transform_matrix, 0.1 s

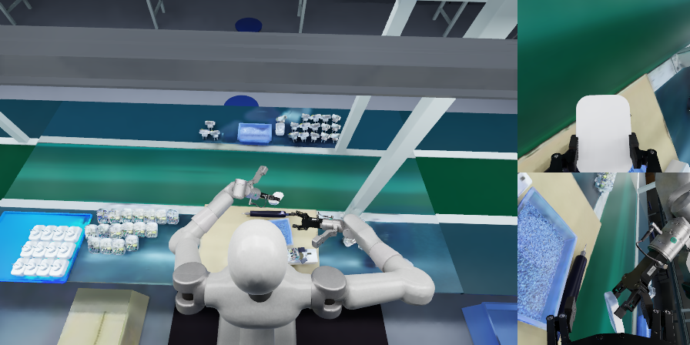R 358 -167 188, 22 93 -31, 42 19 89, 70. L 503 -69 123, 19 -66 -73, -39 -73 57, 53. Camera -134 7 1383, 54 1 -84, 3 -100 1
right matrix: -0.877 0.424 0.224 0.358 0.329 0.191 0.925 -0.167 0.349 0.885 -0.307 0.188; gripper: 0.070
left matrix: 0.903 -0.387 0.188 0.503 -0.175 -0.728 -0.662 -0.069 0.393 0.565 -0.725 0.123; gripper: 0.053

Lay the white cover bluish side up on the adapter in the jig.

right matrix: -0.911 0.348 0.219 0.362 0.284 0.146 0.948 -0.158 0.298 0.926 -0.232 0.189; gripper: 0.071
left matrix: 0.934 -0.343 0.104 0.482 -0.149 -0.638 -0.756 -0.063 0.325 0.690 -0.646 0.140; gripper: 0.047
